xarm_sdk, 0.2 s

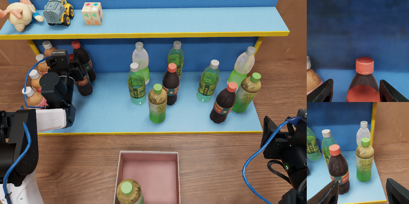R 268 -330 287, 96 -9 -25, -9 -100 2, 51. L 587 278 220, 99 5 10, 5 -100 0, 49. Camera 24 -21 741, 56 0 -83, -2 -100 -1
right.set_servo_cartesian([267.7, -329.8, 286.5, 175.7, -75.2, -0.9])
right.set_gripper_position(465)
left.set_servo_cartesian([587.3, 278.4, 219.7, 1.5, -84.0, -178.4])
left.set_gripper_position(448)

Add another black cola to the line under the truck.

right.set_servo_cartesian([299.8, -309.6, 267.4, 179.8, -77.2, -4.3])
right.set_gripper_position(468)
left.set_servo_cartesian([576.6, 275.3, 215.8, 1.7, -84.2, -179.1])
left.set_gripper_position(461)
